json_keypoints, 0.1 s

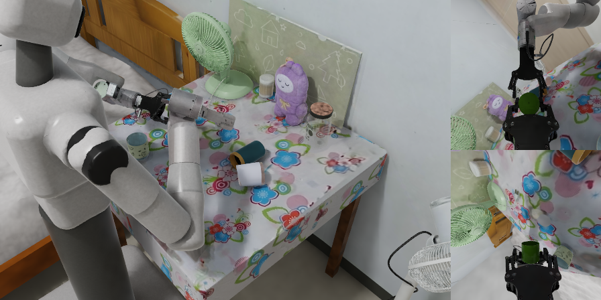R 404 62 164, 40 62 -67, -67 -30 -68, 69. L 392 99 155, 35 -93 7, -68 -30 -67, 51. Camera -226 -830 1000, 49 55 -68, 74 -67 0
{"right": {"points": [355.2, -12.6, 245.2, 433.3, 75.1, 194.5, 373.7, 48.7, 134.5]}, "left": {"points": [350.0, 210.9, 147.2, 368.2, 88.1, 131.3, 416.4, 109.7, 179.1]}}

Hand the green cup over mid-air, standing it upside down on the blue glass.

{"right": {"points": [347.9, -40.3, 245.9, 430.2, 45.9, 198.8, 376.0, 15.7, 134.2]}, "left": {"points": [342.7, 225.8, 154.7, 373.3, 109.1, 145.0, 395.3, 117.3, 164.5]}}
